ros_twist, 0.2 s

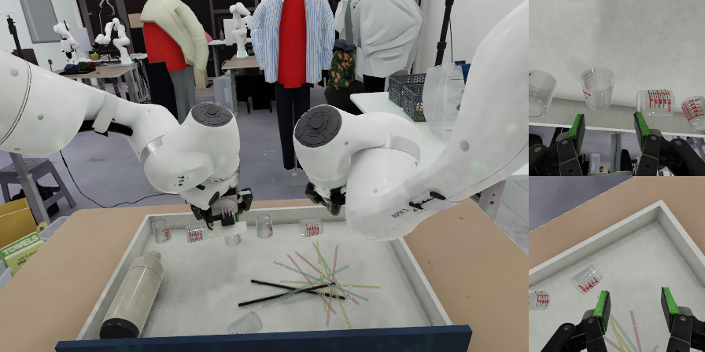R 569 -193 133, 58 -25 -77, -40 -92 0, 55. L 625 91 83, 42 10 -90, -24 97 0, 54. Camera -97 -48 556, 89 4 -45, 1 -100 -7

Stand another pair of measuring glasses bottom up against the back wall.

right_twist: {linear: {x: -0.015, y: -0.027, z: 0.005}, angular: {x: 0.04, y: 0.06, z: -0.03}}
right_gripper: {position: 0.055}
left_twist: {linear: {x: -0.006, y: -0.025, z: -0.003}, angular: {x: 0.01, y: 0.03, z: -0.07}}
left_gripper: {position: 0.055}
